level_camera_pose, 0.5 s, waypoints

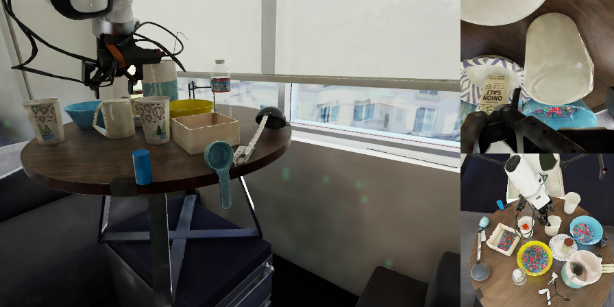R -324 116 763, -30 88 36, -77 0 -64, 87. Camera 234, -1 36 93, 100 3 0
R419529441470588536423500436087

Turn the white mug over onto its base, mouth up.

R418540443472588538420500440088
